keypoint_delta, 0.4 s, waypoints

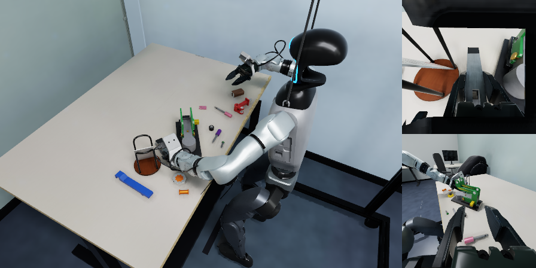R 128 658 925, -80 18 -57, -58 -1 81, 36. L -123 806 671, -47 50 73, 84 0 54, 30. Camera 843, 0 73 69, 100 -1 0

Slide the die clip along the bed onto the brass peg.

R502504483479518531501502509 L502481499475500484525500517
